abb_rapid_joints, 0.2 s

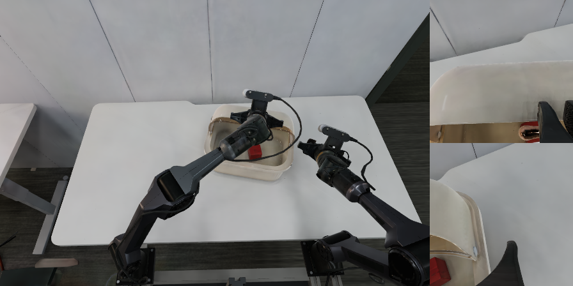R joints 15 65 -35 -60 34 86, 312 -335 225, 70 -27 -66, -44 -90 -9, 65. L joints -58 128 -129 38 61 -51, 409 -117 296, 74 -18 -65, -25 -97 -1, 15. Camera -112 33 959, 53 0 -85, -4 -100 -2
T_ROB_R: MoveAbsJ [14.7,65.3,-35.4,-59.6,34.3,85.6], vmax, fine, tool0;
T_ROB_R: g_MoveTo 64.8;
T_ROB_L: MoveAbsJ [-58.3,127.7,-129.2,37.6,60.9,-50.6], vmax, fine, tool0;
T_ROB_L: g_MoveTo 14.9;

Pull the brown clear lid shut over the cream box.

T_ROB_R: g_MoveTo 65.8;
T_ROB_L: MoveAbsJ [-56.2,133.0,-137.8,34.9,63.1,-46.6], vmax, fine, tool0;
T_ROB_L: g_MoveTo 14.4;
